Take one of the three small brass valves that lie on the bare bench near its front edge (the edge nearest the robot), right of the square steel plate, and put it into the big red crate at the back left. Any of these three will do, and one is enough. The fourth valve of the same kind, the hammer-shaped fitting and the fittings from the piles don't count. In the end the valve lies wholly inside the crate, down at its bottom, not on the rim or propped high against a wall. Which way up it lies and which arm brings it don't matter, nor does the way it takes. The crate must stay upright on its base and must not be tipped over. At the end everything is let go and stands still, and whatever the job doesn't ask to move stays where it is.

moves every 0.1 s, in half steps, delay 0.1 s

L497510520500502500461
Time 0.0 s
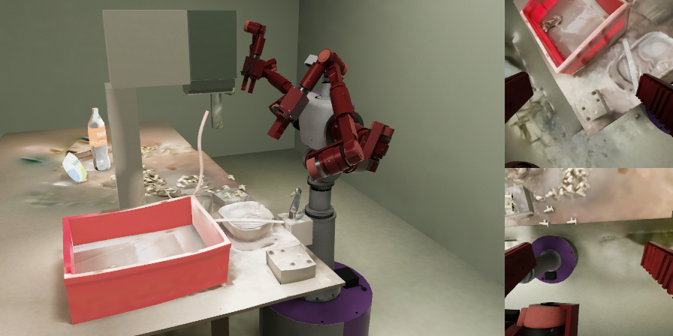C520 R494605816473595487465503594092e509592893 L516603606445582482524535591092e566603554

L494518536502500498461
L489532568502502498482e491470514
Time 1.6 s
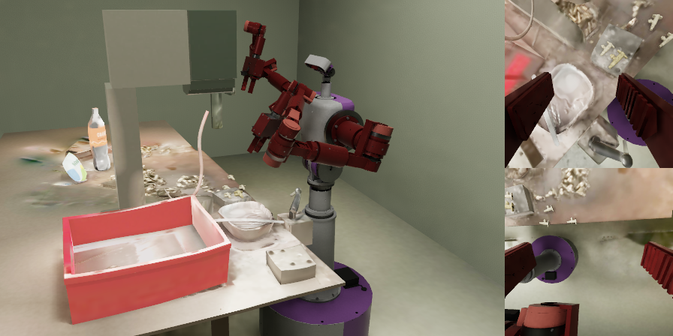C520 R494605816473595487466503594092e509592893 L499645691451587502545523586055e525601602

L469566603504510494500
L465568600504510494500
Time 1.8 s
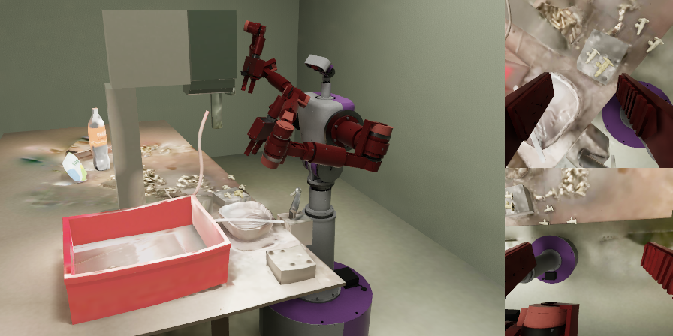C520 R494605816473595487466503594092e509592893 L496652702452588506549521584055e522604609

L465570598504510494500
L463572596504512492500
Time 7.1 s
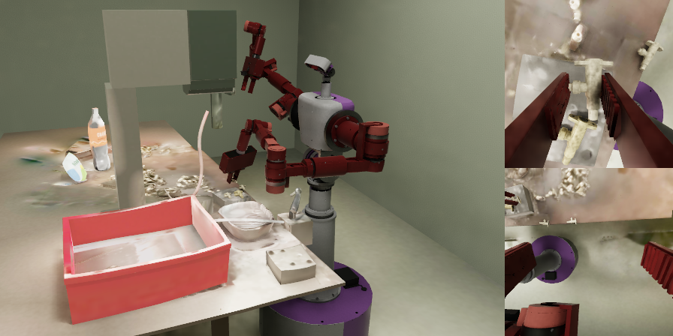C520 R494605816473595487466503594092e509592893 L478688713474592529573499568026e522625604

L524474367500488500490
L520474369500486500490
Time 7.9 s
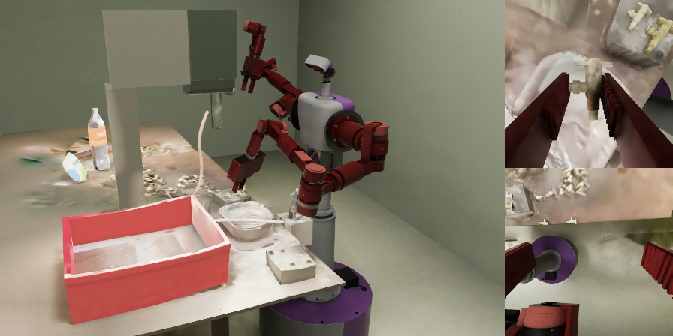C520 R494605816473595487466503594092e509592893 L484675659468592522556500583026e550627564

L488454373500472500490
L476448377500468500490
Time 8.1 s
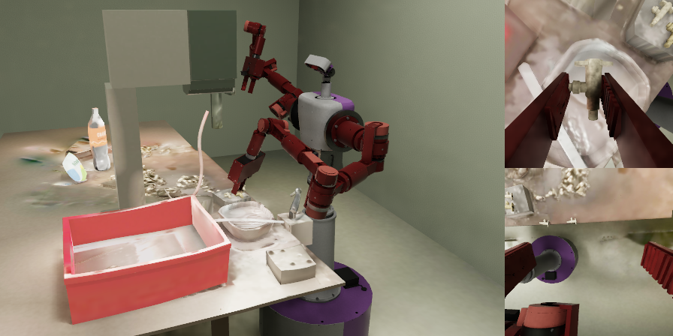C520 R494605816473595487466503594092e509592893 L483670645466592518548500588026e556625559

L466444380500466500490e539496474
L456446384500464502490e525496485
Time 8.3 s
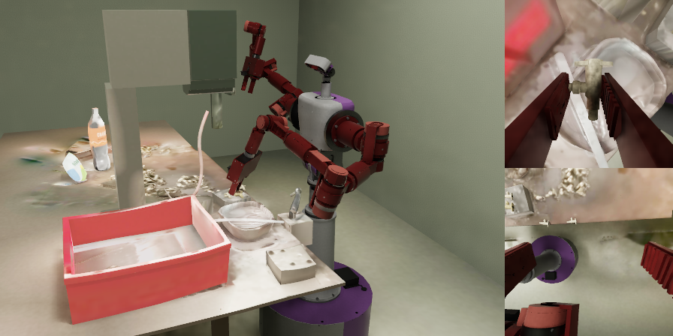C520 R494605816473595487466503594092e509592893 L480664633464592514537500593026e561624556

L451450388500464500490
L439456389500464500490
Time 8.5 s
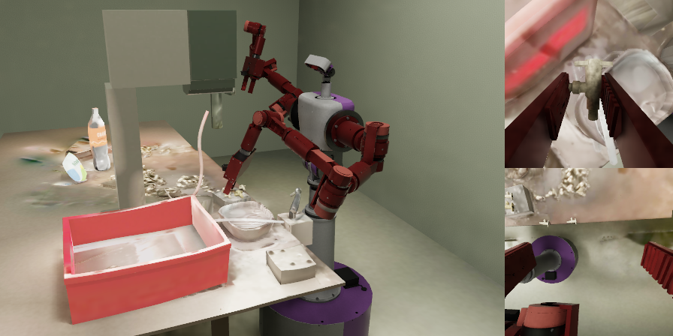C520 R494605816473595487466503594092e509592893 L474659621462592509524500597026e562623555

L431460393500462500490
L419472400500462500490
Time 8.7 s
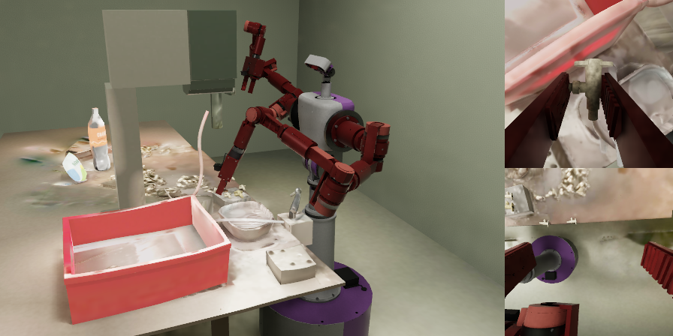C520 R494605816473595487466503594092e509592893 L467655609461592504510500600026e562620555

L408478408500464502490
L398494419500466500490
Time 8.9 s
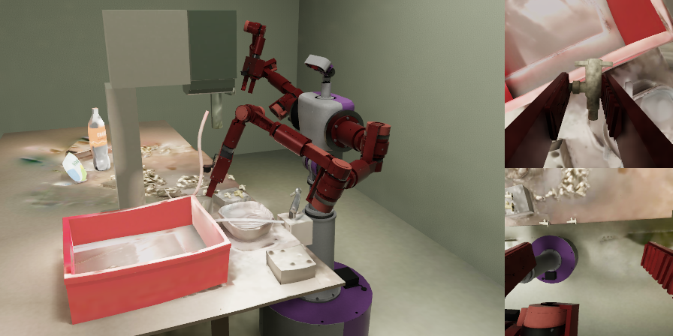C520 R494605816473595487466503594092e509592893 L457653599461592498496500600026e558618558

L391506431500468500490
L395536441500472500490
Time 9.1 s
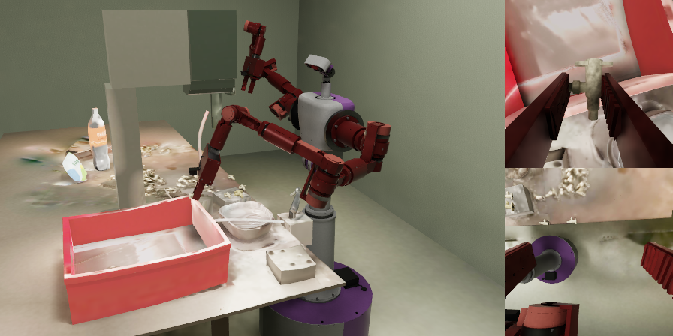C520 R494605816473595487466503594092e509592893 L446653591462592494484500599026e553616562

L400560447500474500490
L422592460500480500490
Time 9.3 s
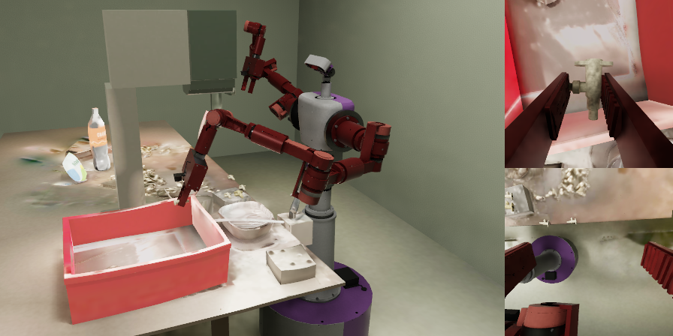C520 R494605816473595487466503594092e509592893 L435659585462592490474500597026e547617567

L439610469500486500490
L457622478500490498490
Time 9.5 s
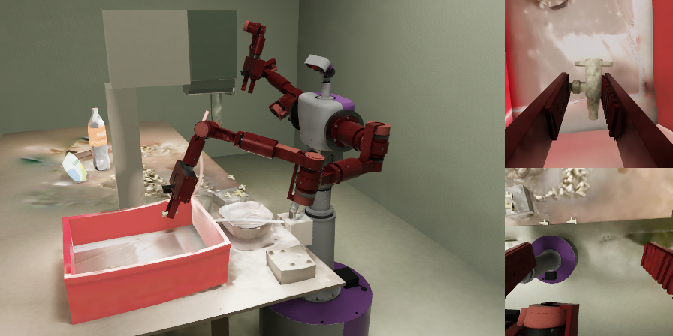C520 R494605816473595487466503594092e509592893 L428670581462592488469500595026e543621570

L469622486500494500490
L482606491
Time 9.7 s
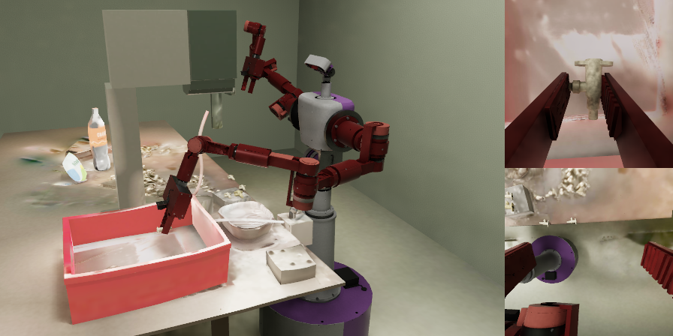C520 R494605816473595487466503594092e509592893 L424683580463592487467499594026e541626572

L490588494
L494562498
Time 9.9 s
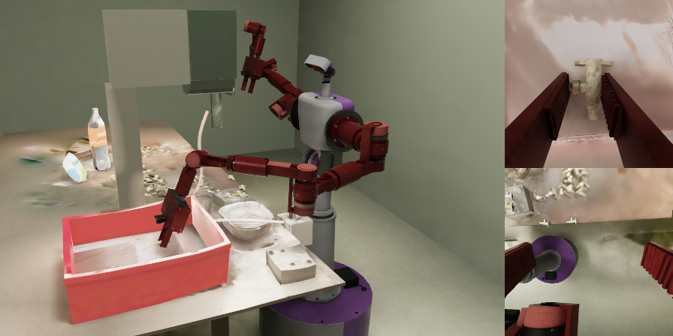C520 R494605816473595487466503594092e509592893 L423692579463592487466499594026e541630573

L498542500
L500520500
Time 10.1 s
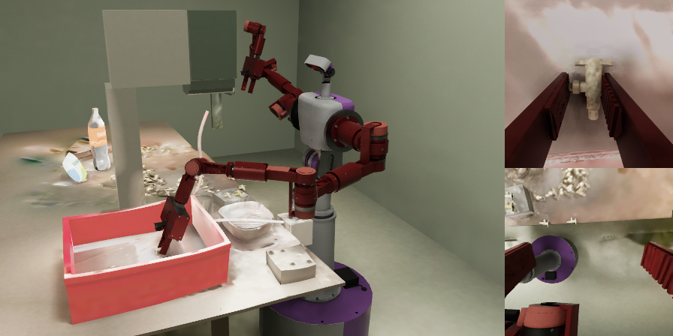C520 R494605816473595487466503594092e509592893 L423697579463592487466499594026e541632574

L500504500
hold
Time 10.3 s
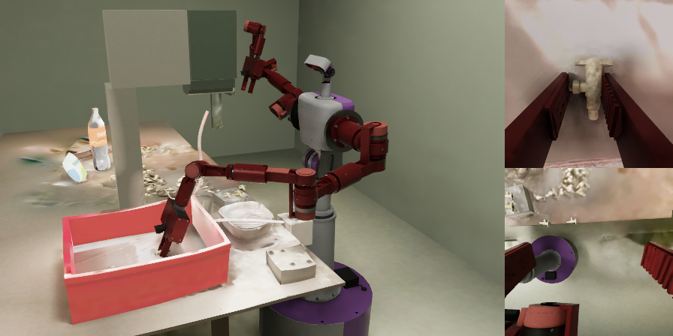C520 R494605816473595487466503594092e509592893 L423697579463592487466499594026e541633574

hold
L500500500500498500523
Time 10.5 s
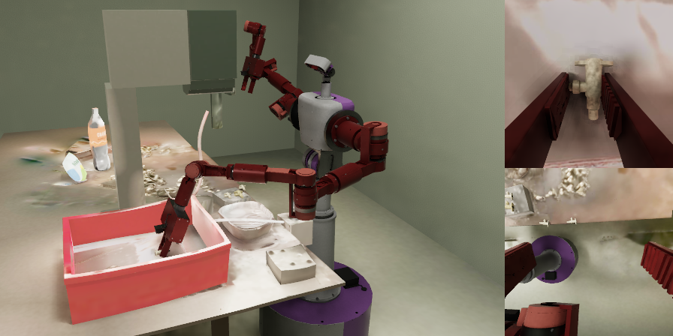C520 R494605816473595487466503594092e509592893 L423697579463592487466499594026e541633574

L500502500500498500522
L500500500500500500510
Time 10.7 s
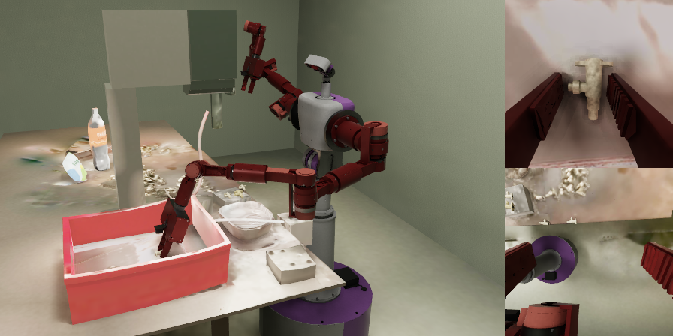C520 R494605816473595487466503594092e509592893 L423698579463592487465499594048e541633574

hold
hold
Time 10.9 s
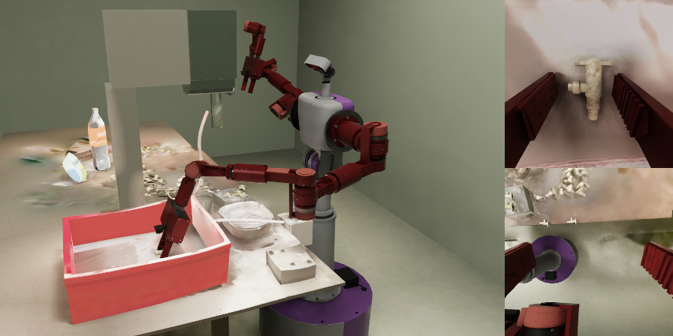C520 R494605816473595487466503594092e509592893 L423698579463592487466499594048e541633574

hold
L500480502
L500462502
L506430502
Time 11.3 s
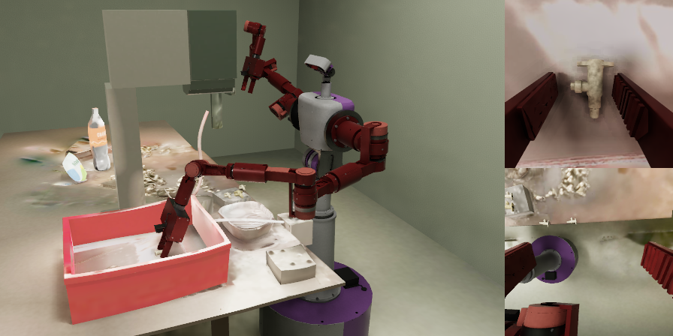C520 R494605816473595487466503594092e509592893 L423694579463592486465500594048e541631574

L512408505
L518396505
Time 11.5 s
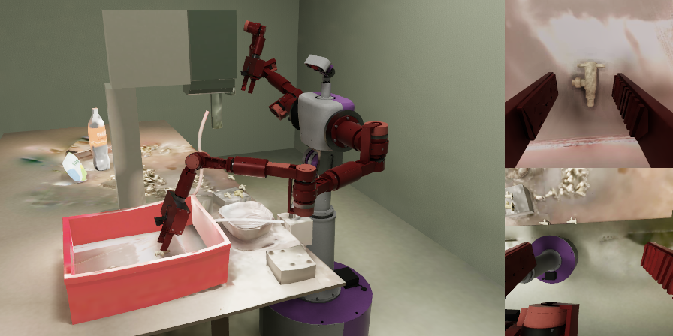C520 R494605816473595487466503594092e509592893 L424685579463592487466500594048e541627573

L524394507
L524406509
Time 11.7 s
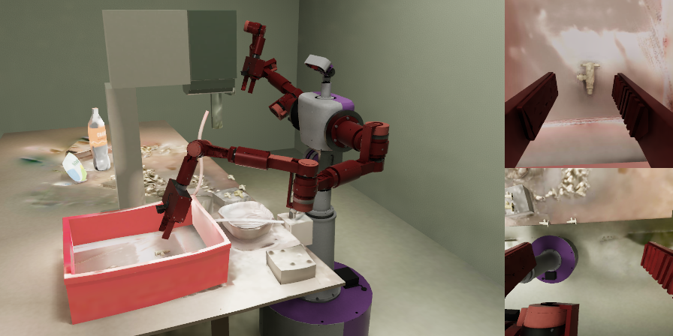C520 R494605816473595487466503594092e509592893 L427674580463592487466500594048e542622572

L522420509
L518440505
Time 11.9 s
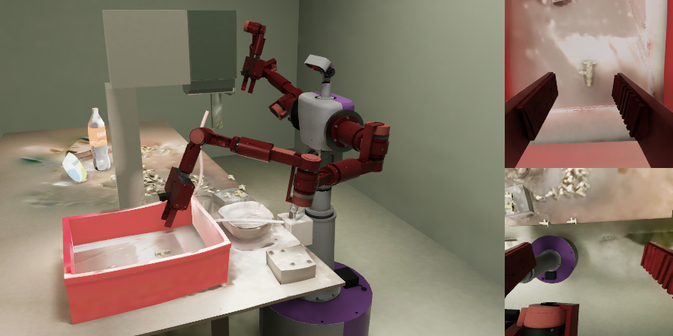C520 R494605816473595487466503594092e509592893 L429666581463592487466500594048e543618571

L514456505
L506478502
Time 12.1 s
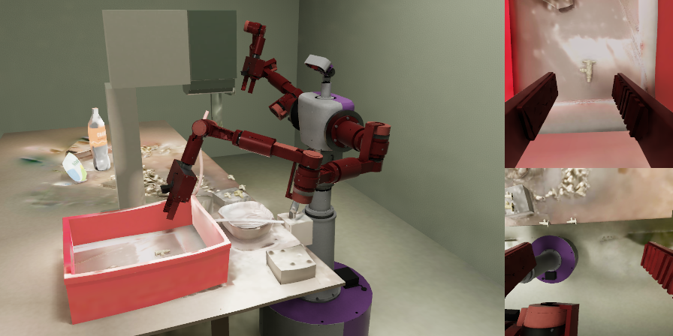C520 R494605816473595487466503594092e509592893 L431661582463592487466500594048e543616570

L502492500
hold
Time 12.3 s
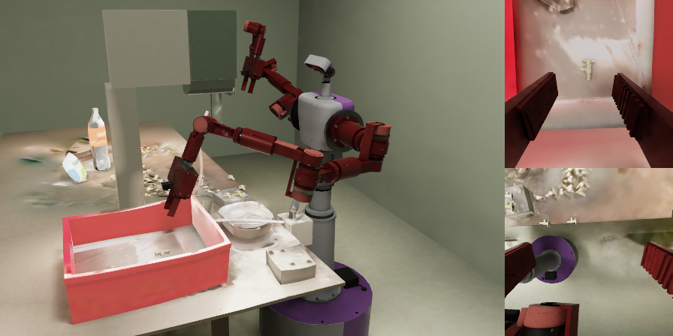C520 R494605816473595487466503594092e509592893 L431660582463592486466500594048e543616570

hold
hold
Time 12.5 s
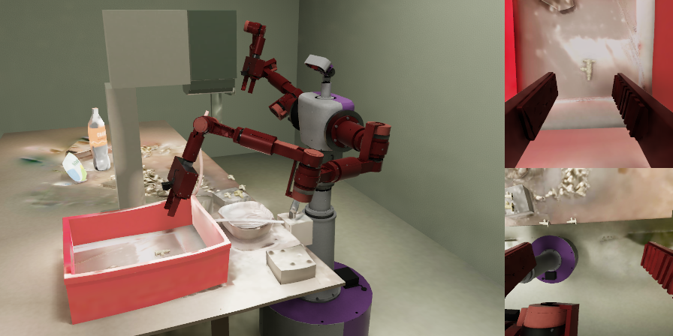C520 R494605816473595487466503594092e509592893 L431660582463592486466500594048e543616570

hold
hold
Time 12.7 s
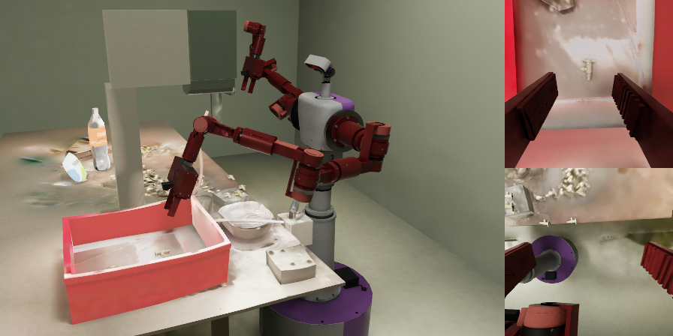C520 R494605816473595487466503594092e509592893 L431660582463592486466500594048e543616570

hold
hold
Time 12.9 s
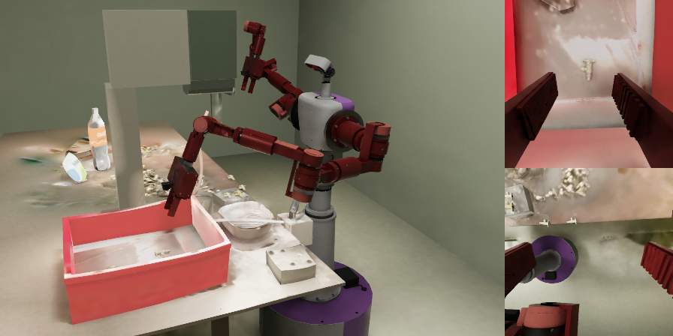C520 R494605816473595487466503594092e509592893 L431660582463592486466500594048e543616570

hold
hold
